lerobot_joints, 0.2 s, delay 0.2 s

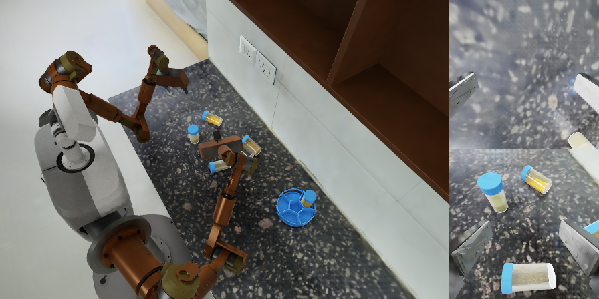R joints 141 -105 -98 -92 35 92 -28, 418 83 150, 21 71 -67, 96 -27 1, 58. L joints 45 102 -105 -117 15 136 -37, 429 467 98, 26 2 -96, 64 -75 16, 84. Camera 73 -543 1185, 29 46 -84, 85 -52 0
{"right_j1.pos": 140.8, "right_j2.pos": -105.2, "right_j3.pos": -98.3, "right_j4.pos": -91.6, "right_j5.pos": 34.6, "right_j6.pos": 91.6, "right_j7.pos": -28.2, "right_grip.pos": 69, "left_j1.pos": 45.4, "left_j2.pos": 102.0, "left_j3.pos": -105.0, "left_j4.pos": -116.8, "left_j5.pos": 15.3, "left_j6.pos": 135.5, "left_j7.pos": -36.6, "left_grip.pos": 100}

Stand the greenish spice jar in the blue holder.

{"right_j1.pos": 139.1, "right_j2.pos": -109.3, "right_j3.pos": -109.9, "right_j4.pos": -87.0, "right_j5.pos": 30.9, "right_j6.pos": 76.8, "right_j7.pos": -20.8, "right_grip.pos": 68, "left_j1.pos": 45.4, "left_j2.pos": 102.0, "left_j3.pos": -105.0, "left_j4.pos": -116.8, "left_j5.pos": 15.3, "left_j6.pos": 135.5, "left_j7.pos": -36.6, "left_grip.pos": 100}
